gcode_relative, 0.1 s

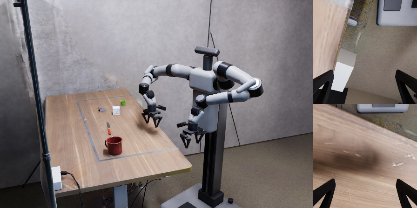R 350 -169 61, 2 2 -100, 0 100 2, 89. L 352 187 57, 2 1 -100, -100 -1 -2, 89. Base. Camera 1474 1187 841, -61 -71 -34, -76 65 0

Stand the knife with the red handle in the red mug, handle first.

M100 (base) 4.9 0.9 0.3
